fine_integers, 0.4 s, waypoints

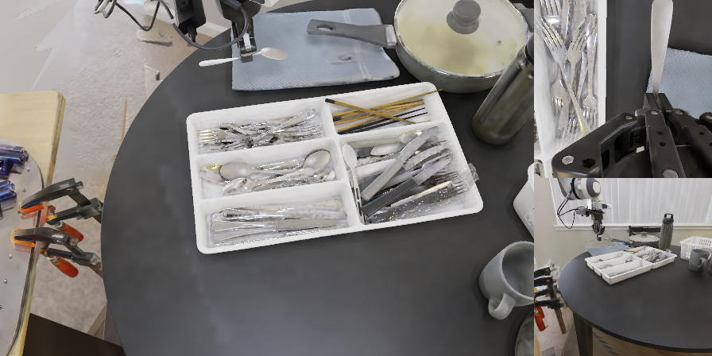R 504 335 136, 3 1 -100, -14 99 1, 6. Camera 517 -243 766, 1 45 -89, 100 -6 -2
50448,33508,13591,-2129,31030,191,560

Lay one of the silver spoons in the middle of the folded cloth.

54074,46618,6298,-790,30555,-36,0
